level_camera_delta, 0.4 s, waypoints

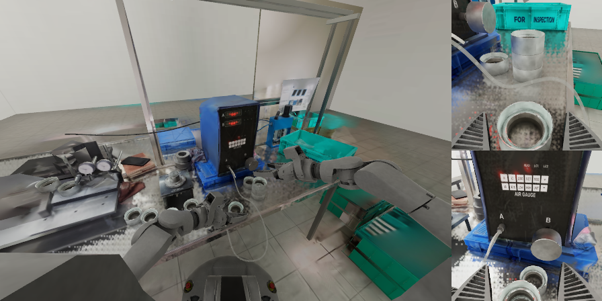R 177 443 588, -56 48 67, 77 0 64, 94. L 50 584 482, 66 47 58, 66 0 -75, 101. Base. Camera 612, 0 50 87, 100 0 0

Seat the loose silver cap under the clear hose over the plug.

R500501500499500499501 L500499502500499500501 B499500500
